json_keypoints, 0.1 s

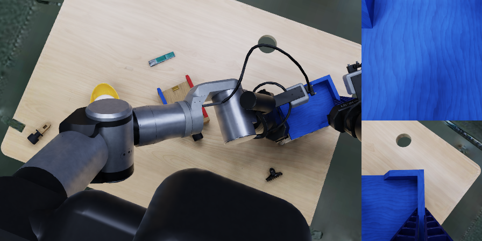R 455 -233 142, 44 38 -81, 66 -75 0, 9. L 389 -145 56, 29 -51 -81, -74 -66 15, 0. Camera 118 24 1226, 15 6 -99, 35 -94 0
{"right": {"points": [402.5, -279.0, 239.4, 445.1, -222.0, 141.8, 464.4, -243.8, 141.8]}, "left": {"points": [354.1, -83.4, 152.5, 381.8, -151.4, 57.0, 396.6, -138.2, 54.1]}}

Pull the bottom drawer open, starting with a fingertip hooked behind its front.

{"right": {"points": [402.6, -279.0, 239.5, 448.2, -225.4, 141.8, 461.4, -240.4, 141.8]}, "left": {"points": [352.0, -81.9, 153.4, 378.5, -148.6, 56.7, 393.4, -135.6, 53.9]}}
